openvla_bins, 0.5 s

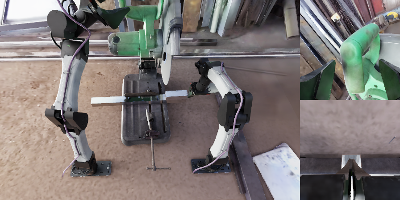R 233 -22 948, -8 51 85, 7 86 -51, 0. L -100 -334 537, 83 -51 -23, 51 86 -8, 78. Camera 910, 1 -50 -86

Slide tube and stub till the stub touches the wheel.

128 128 128 128 128 128 0 133 124 128 127 128 128 229
